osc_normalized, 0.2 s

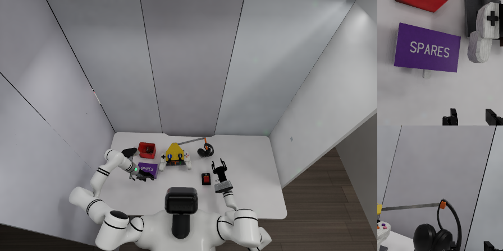R 423 -222 153, 98 19 -4, 19 -95 25, 45. L 317 202 153, 0 -38 -93, -1 -93 38, 47. Camera -121 -16 1337, 57 -2 -82, -1 -100 1

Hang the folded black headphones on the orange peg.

done
